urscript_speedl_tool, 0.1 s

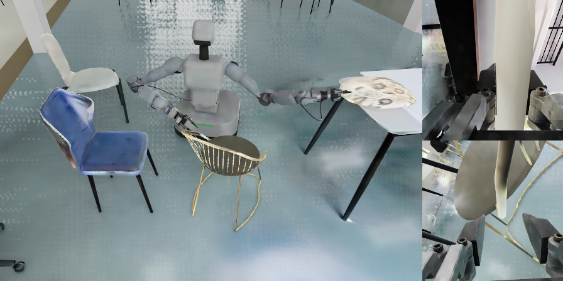R -92 1205 1556, 79 46 -40, -60 71 -38, 41. L 925 965 1652, 98 -17 -9, -17 -98 2, 18. Camera 1707, 1 64 77, 100 -2 0

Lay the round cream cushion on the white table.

speedl(in_tool([0.003, 0.003, 0.096, 0.00, 0.00, 0.00]), a=5) # right
rq_move(154) # right
speedl(in_tool([-0.005, 0.010, 0.000, 0.08, 0.00, 0.10]), a=5) # left
rq_move(255) # left
